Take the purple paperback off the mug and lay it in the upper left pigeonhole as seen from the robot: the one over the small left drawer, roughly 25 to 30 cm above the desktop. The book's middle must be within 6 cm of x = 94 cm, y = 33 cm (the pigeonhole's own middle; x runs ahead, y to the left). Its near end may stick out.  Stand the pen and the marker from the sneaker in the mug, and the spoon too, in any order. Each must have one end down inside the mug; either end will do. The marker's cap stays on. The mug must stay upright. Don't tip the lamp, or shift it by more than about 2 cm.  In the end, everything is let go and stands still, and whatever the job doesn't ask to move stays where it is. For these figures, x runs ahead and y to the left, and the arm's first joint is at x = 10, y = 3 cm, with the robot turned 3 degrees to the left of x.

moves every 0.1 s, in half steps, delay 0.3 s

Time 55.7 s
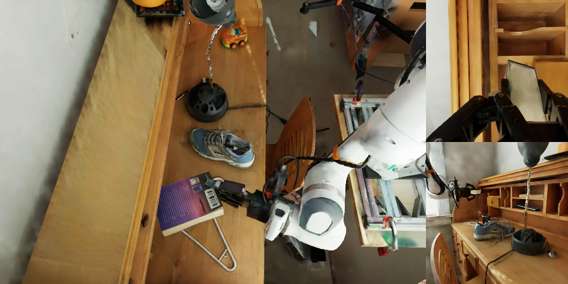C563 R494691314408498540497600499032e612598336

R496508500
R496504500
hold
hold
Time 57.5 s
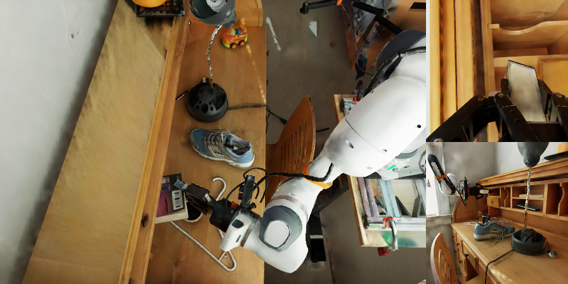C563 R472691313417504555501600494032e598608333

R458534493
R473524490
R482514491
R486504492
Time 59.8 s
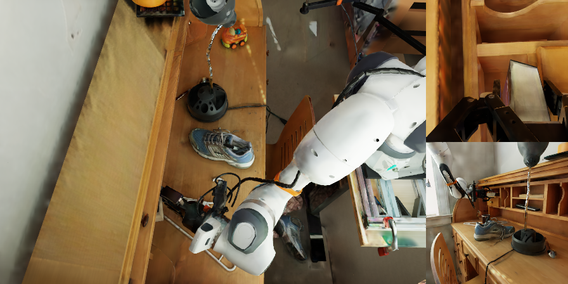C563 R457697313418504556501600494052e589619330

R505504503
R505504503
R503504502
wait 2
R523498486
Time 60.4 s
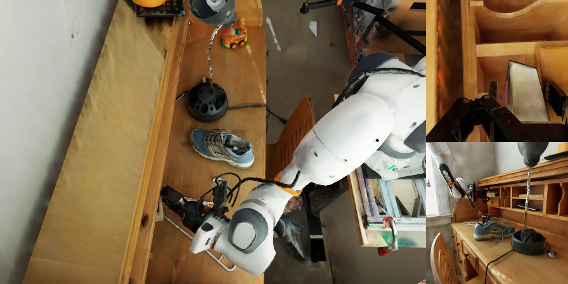C563 R457697314417504556501600494055e589619330

R546498472
R572498455497502498500
R591496443495504497500
R606498464480510483500
R611500491468512468500
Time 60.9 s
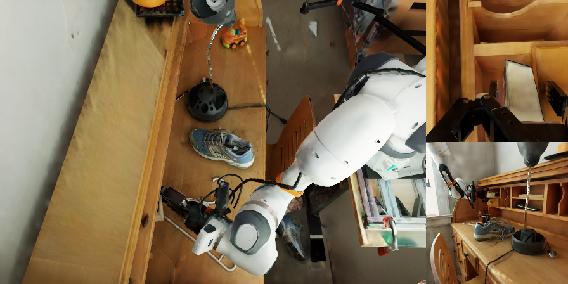C563 R459698312417504556501600494055e590618330

R612502529454516453500
R611504552445514440500
R609506574438512436464
R609508583434512436464
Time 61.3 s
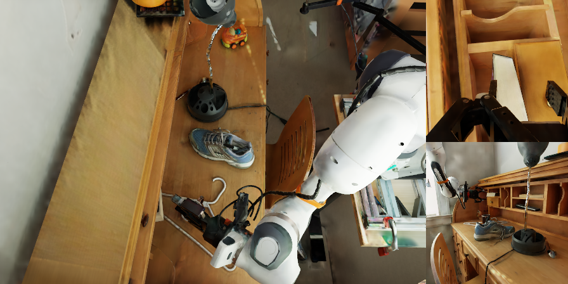C563 R473700305420516558508598484055e595613330

R608514587431514441467
R608518587428516444476
R605524588429522452485
R603526589427526458493
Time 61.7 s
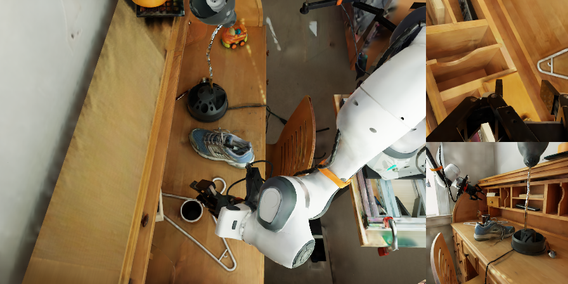C563 R487703316437556553533582453039e606600342

R596530592426532468500
R591532596425538477500
R587534603429546489500
R582536607434552497500
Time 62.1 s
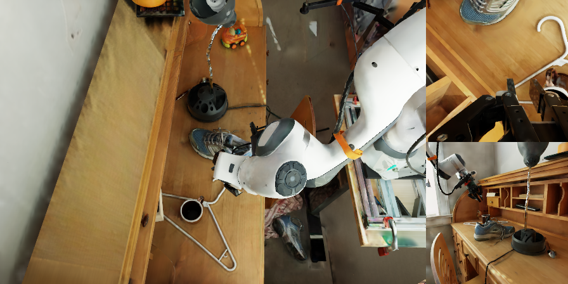C563 R502709331462586534541548423019e617592352

R577542611440558506500
R575546612449560511500
R565544605461554514500
R555542597470546514500
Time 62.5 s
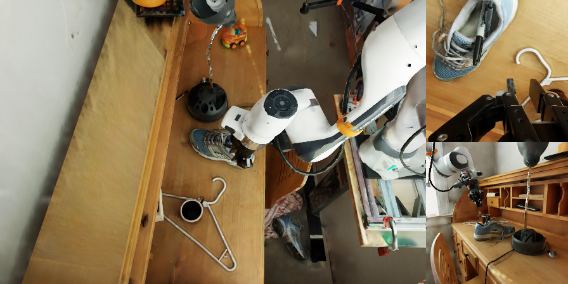C563 R515717347477597507521512403019e625589357

R531520564484528511500
R511502532492514509500
R493490507498504508500
R485484498499500506500
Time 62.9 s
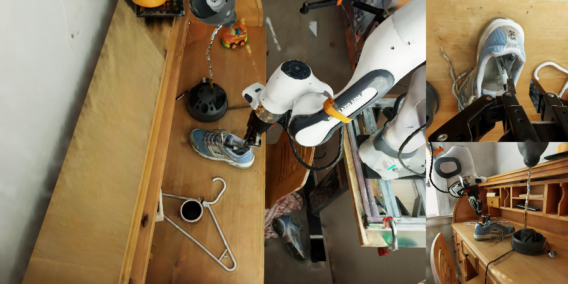C563 R527726363474596493492490401019e628588359

R483484497500498507500
R483484497500498507500
R485486498499498506500
R489490498
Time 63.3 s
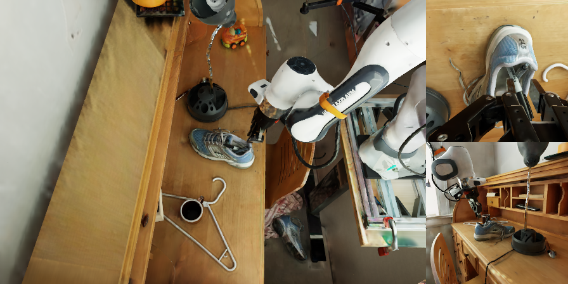C563 R529727365472596492487488402019e628588359

R493494500
R494498501
R496502500
R497502501
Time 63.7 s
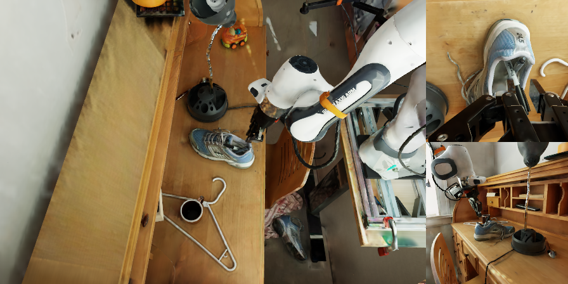C563 R528725365470595492488488401019e629588359

hold
hold
R500504500
R500504500
R500504500
R500504500
R500504500
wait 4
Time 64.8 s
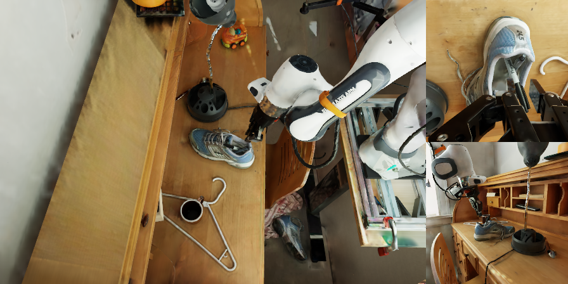C563 R527725365469595492488488401019e629588359

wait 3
R497518493
R496538488501502498500
R487560487
R477576488
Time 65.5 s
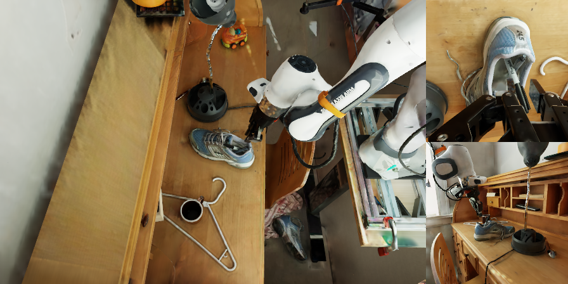C563 R527726365470595491488487401019e628588359

R471576494
R470570496
R474554500
R476540504
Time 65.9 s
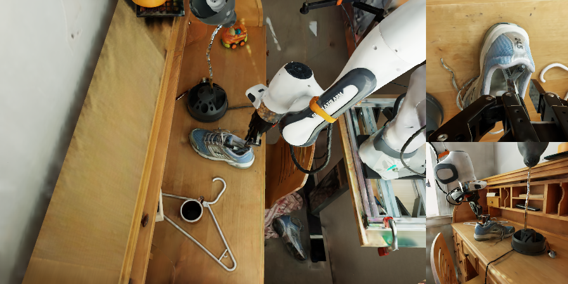C563 R527732363471595490488486402019e622590359

R486526503
R493516503
R497508501
hold
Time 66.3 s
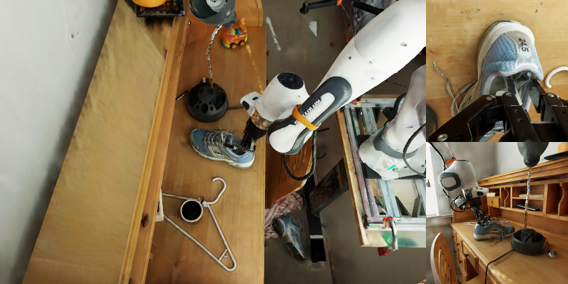C563 R523740362471595491488487402019e612594359

hold
hold
R502502501502500504480
R503502502503500502480
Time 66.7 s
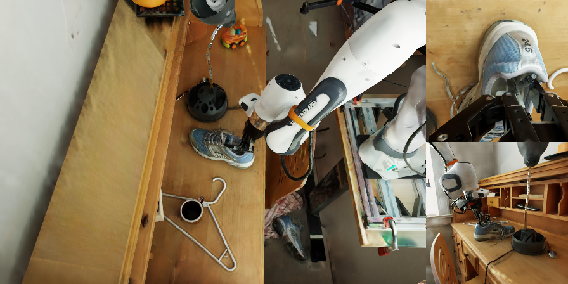C563 R523741363472595491488487402019e610595360

R505502503502500501483
R504500505502500501491
R504500505500500500492
R504500505500500500492
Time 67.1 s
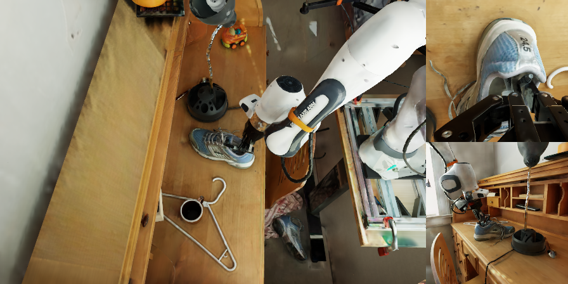C563 R522741362470595492488487402008e610595360

R502500504
hold
hold
hold
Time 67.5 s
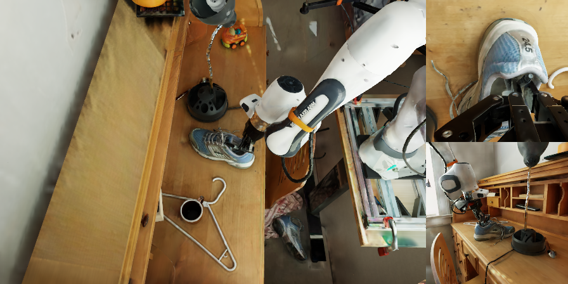C563 R522741363470595492488488401007e610595360

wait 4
R501494498500502496492
R500490496501502491492
R500486493501502487492
R500480488500504481492
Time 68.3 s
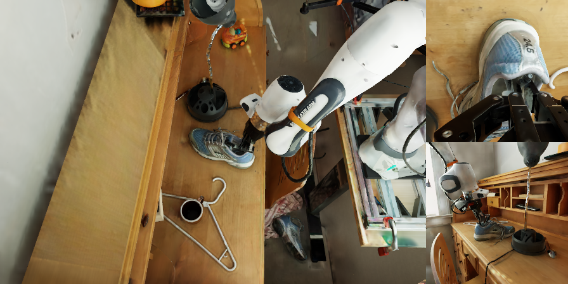C563 R523742363470595492488488401007e610595360

R504472486500504477492
R508464484501506472492
R512456484500506469492
R516450486500508469492
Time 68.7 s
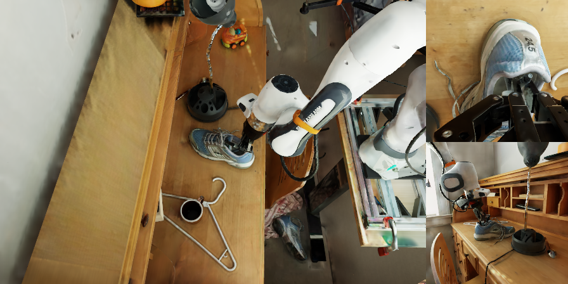C563 R522741363475597494487490401007e611594359

R524428487503510460492
R532410489505510449492
R528384489508510444492
R520366491509512442492
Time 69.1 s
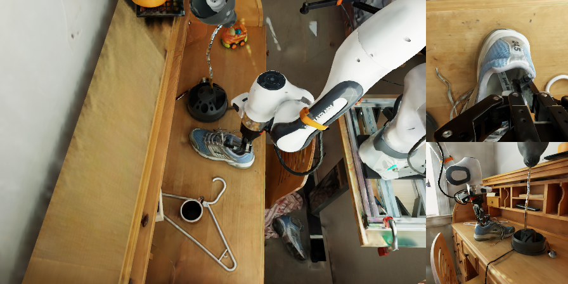C563 R524737361489599493484492402007e615593358

R505362491512512446492
R494364494512510449492
R483396497518486467492
R475430499521464485492
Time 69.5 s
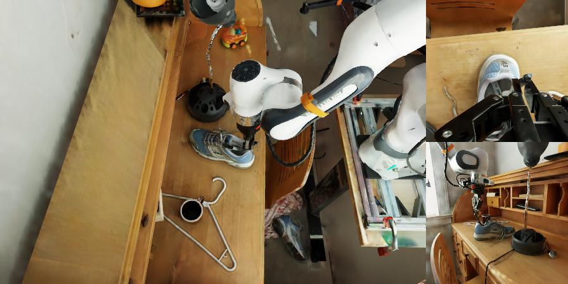C563 R530722357516598493480496402007e619591358

R460458480524442496492
R450468460522426502492
R429476433524420503492
R411482415526416504492
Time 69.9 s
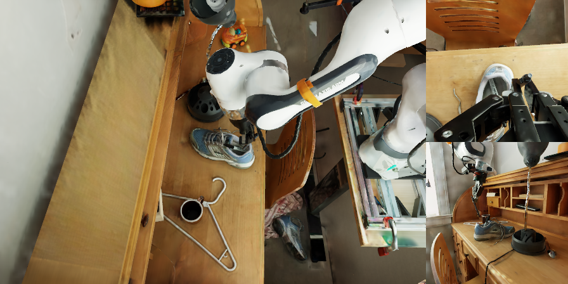C563 R528706355529596499488503401007e618591357

R404496411526416504492
R401508413527416502492
R403518422526416504492
R403522429526416507492
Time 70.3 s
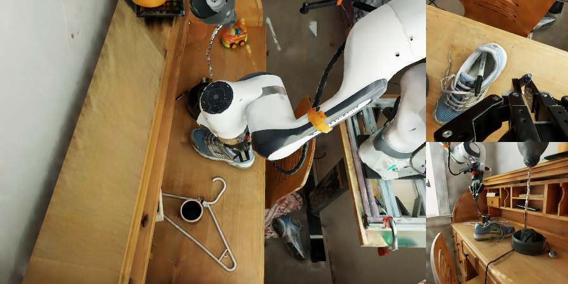C563 R520703343522596518529511405007e615593352

R404524432525416508492
R406522431525414508492
R407522426523414509492
R406524424523416509492
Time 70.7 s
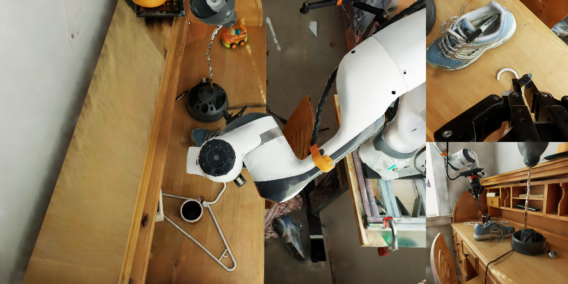C563 R510706330509593534566521428007e608597345

R411522424520426510492
R415522429518434509492
R433512452512458507492
R450504474510476506492
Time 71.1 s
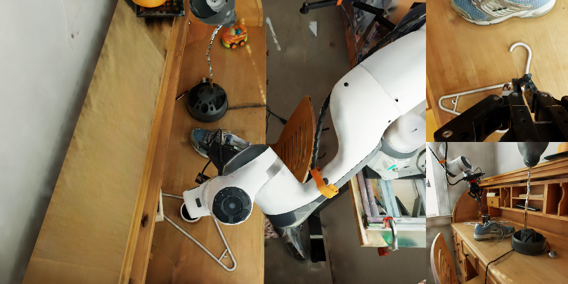C563 R499711318489590542589528465007e603601341

R464494490507490507492
R470490496506494506492
R474488496505496508492
R476490497505498508492
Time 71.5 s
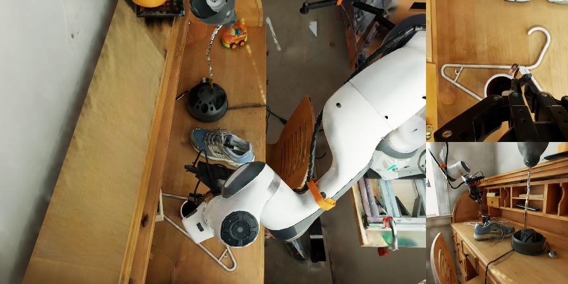C563 R493714311479588542595529486007e600605338

R480494497504500505492
R488498497
R493500500
hold
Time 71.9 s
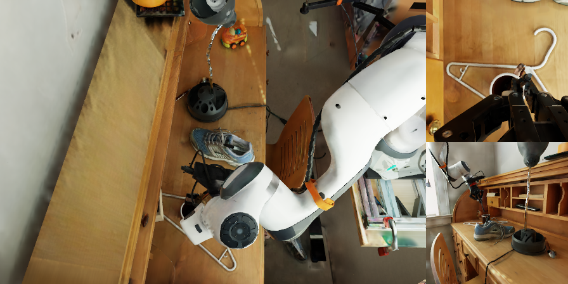C563 R491713311476587543594531489007e600605337

R502498504
R504498505
R505496503
R505496503
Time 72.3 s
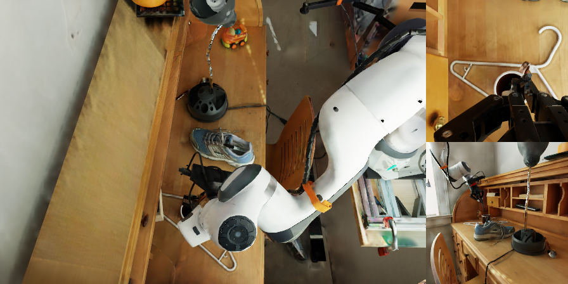C563 R489713310475587543594532489007e599606337

R505498503
R503498502
R503498502
hold
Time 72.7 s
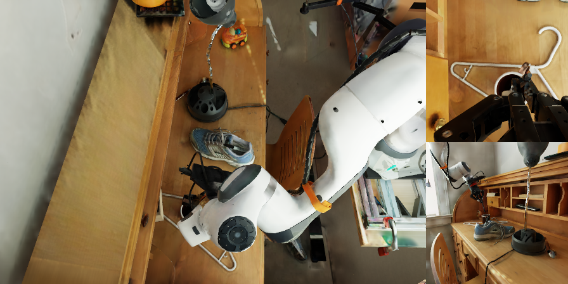C563 R489713310476587544594532488007e599606336

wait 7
R499518497
R496540495497498501492
R494566491
R488588488496498500492
R483600485493496500492
R480600483493496500492
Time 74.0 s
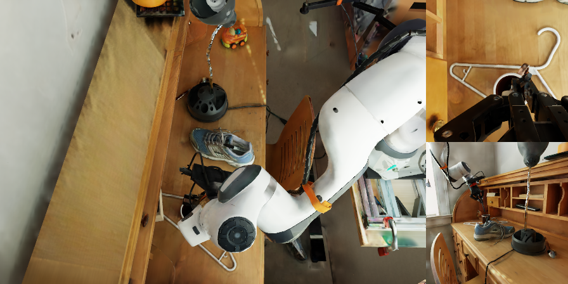C563 R489714311476586544594532488007e598607336

R478586486494498501492
R476570490
R474556489495498504492
R474550489495498504492
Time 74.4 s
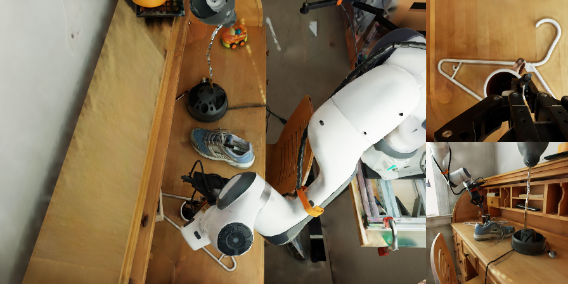C563 R490726310477587544594531489007e595611335

R476538490493498503492
R479528492
R480520495
R481516493
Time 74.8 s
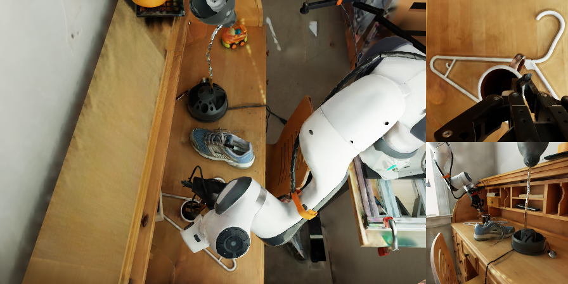C563 R489732309477587544594531489007e592614334

R483516494
R484516492
R487516494
R490512496
